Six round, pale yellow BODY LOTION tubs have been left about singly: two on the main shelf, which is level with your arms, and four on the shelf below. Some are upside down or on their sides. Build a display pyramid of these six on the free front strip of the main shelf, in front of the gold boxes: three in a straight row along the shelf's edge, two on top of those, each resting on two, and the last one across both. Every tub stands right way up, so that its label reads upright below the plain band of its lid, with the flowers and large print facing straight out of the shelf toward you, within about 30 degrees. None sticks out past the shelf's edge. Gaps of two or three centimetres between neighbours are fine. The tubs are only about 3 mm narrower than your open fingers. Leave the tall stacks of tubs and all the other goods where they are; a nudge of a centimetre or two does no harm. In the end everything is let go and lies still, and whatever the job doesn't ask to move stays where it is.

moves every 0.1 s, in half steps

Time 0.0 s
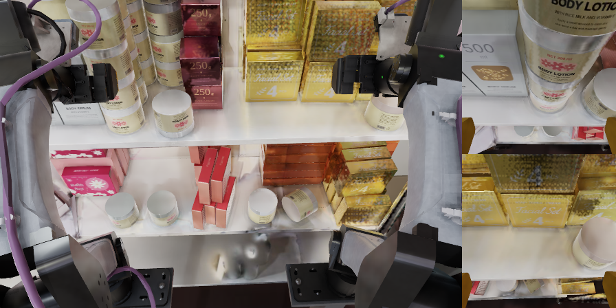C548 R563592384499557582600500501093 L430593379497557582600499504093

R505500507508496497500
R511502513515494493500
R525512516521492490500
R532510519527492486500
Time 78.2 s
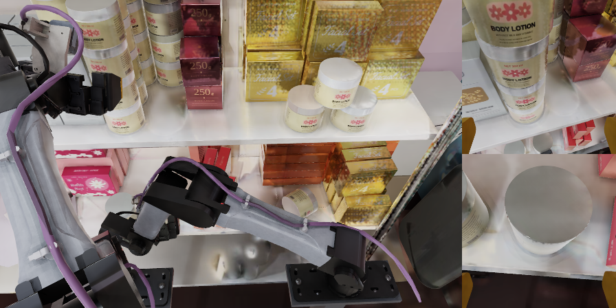C548 R444717380497569572599492511092 L437587374520542589598500478092

R516504497501502494500
R512504497
R508504497
R506504497
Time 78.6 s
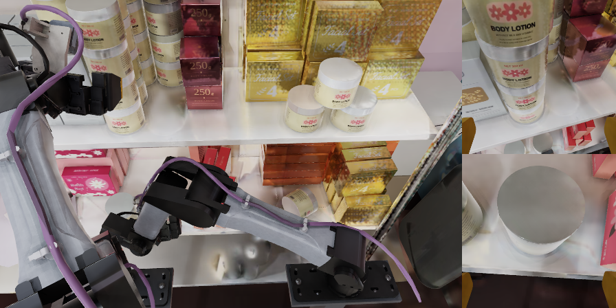C548 R445717380499569573599491510092 L437587374520542589598500478092

R504502496
hold
hold
hold
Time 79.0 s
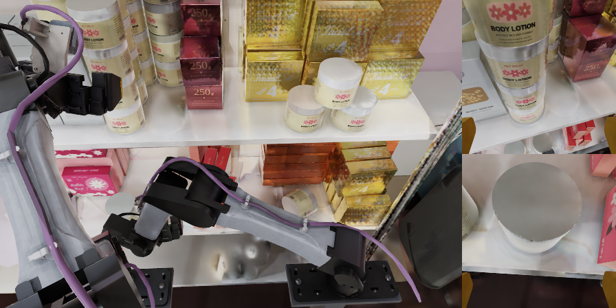C548 R446718380500569572599490510092 L437587374520542589598500478092

R496498500
R496498500
R496498500
R496498500
R496498500
R496498500
R496498500
R496498500
R495510516500502502500
R491522531501506506500
R490532547501508508500
R491538557501510508500
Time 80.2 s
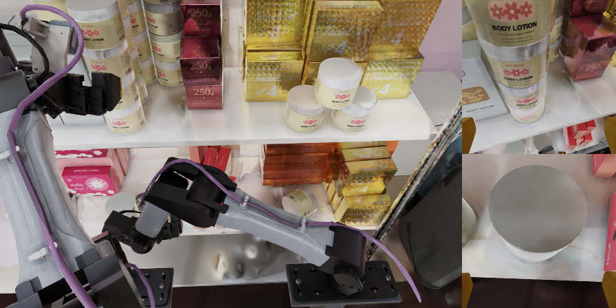C548 R446721384501568573599491507092 L437587374519542589598500479092

R493536554501510508500
R490530547501508508500
R489522539501506506500
R489518533501506506500
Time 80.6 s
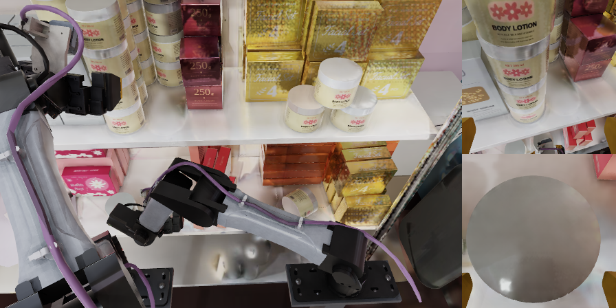C548 R445725391502567574600495502092 L437587374519542589598500479092

R493514534501506506500
R495512534501506506500
R498510524502504504500
R498508522502504504500
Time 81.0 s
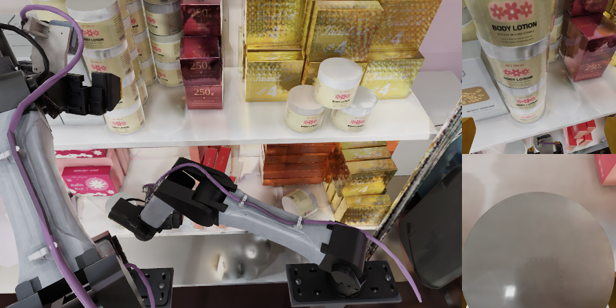C548 R445726396503567574600498499092 L437587374519542589598500479092

R498506520
R494504524501504506500
R496504520
R496504520
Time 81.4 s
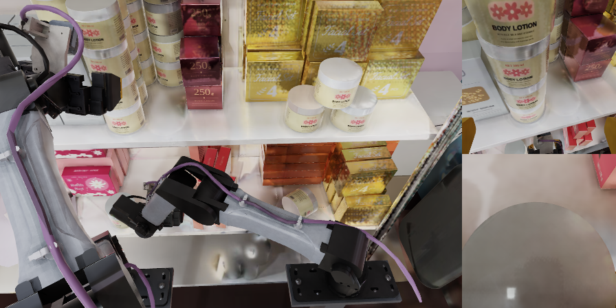C548 R445726398503566575600499497092 L437587374519542589598500479092

R496504518502502504500
R496504522
R496502522502502504500
R496504518
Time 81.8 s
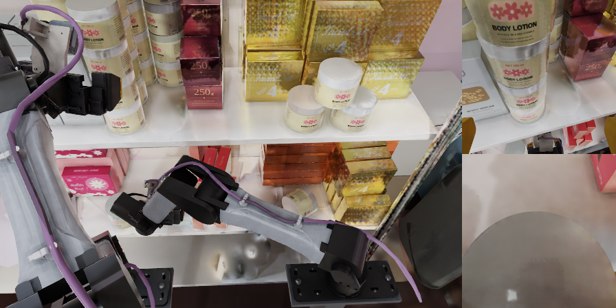C548 R445726400503566575600500496092 L437587374519542589598500479092

R495504512
R495504508
R495506508
R495506508
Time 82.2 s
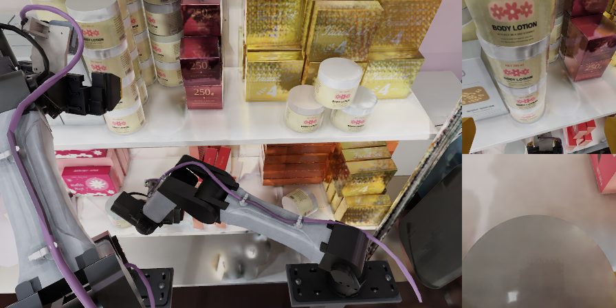C548 R445726400504566575600500495092 L437587374519542589598500479092

R495504506
R496500504
R496498502
R496498502
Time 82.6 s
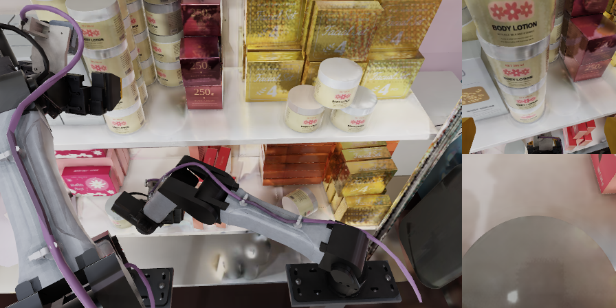C548 R445726401504566575600500495092 L437587374519542589598500479092

R496498502
R496498502
R496500502
R496500502
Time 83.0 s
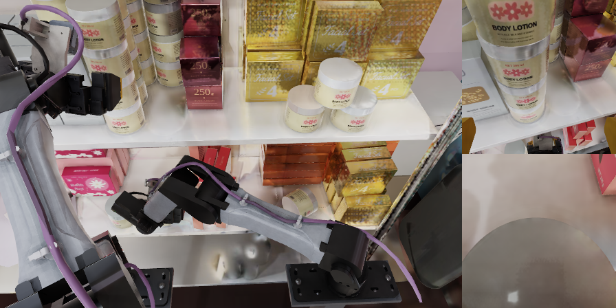C548 R445726401503566575600500495092 L437587374519542589598500479092

R496500500
hold
hold
hold
R498502498498500500481
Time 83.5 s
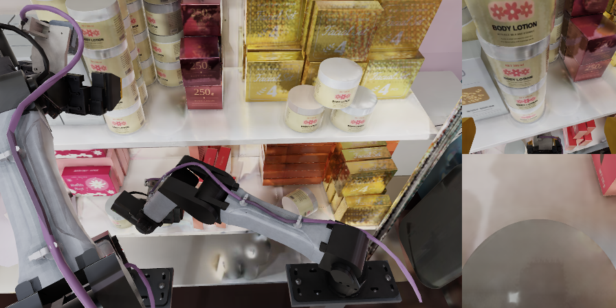C548 R445726401503566575600501495091 L437587374519542589598500479092

R498502498498500500481
R500502498500500500484
R500502498500500500484
R500502498500500500484
R494472501504502504490
R490444503507506507490
R492416497507506507490
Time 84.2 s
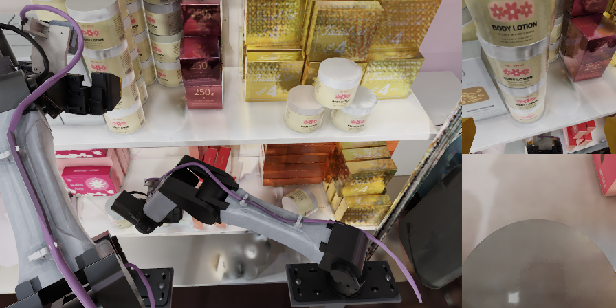C548 R445726401503566575600500495090 L437587374519542589598500479092

R495390492508508505490
R495358484505508507490
R478360494509508511490
R467336489511508517490
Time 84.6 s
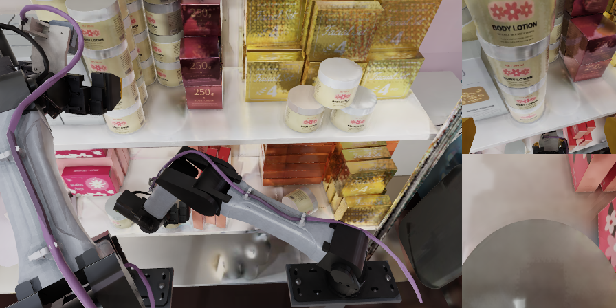C548 R451721397508569572600496493090 L437587374519542589598500479092

R458356498512506521490
R480346476508506519490
R492340459506508519490
R493360467507508515490
